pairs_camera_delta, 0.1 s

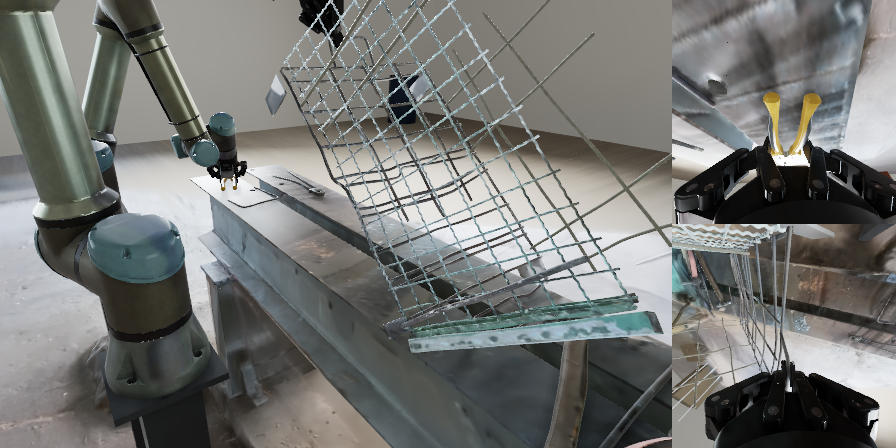R 4 -405 927, 50 72 48, -65 -5 76, 7. L -397 -164 1555, -16 46 87, -97 9 -23, 53. Camera 472, 0 -92 -39

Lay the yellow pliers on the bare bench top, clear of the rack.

R: position x=+0 y=+0 z=+0 grip=-7 | L: position x=+0 y=+1 z=+0 rotation rx=-0.1 ry=-0.1 rz=+0.0 grip=-34
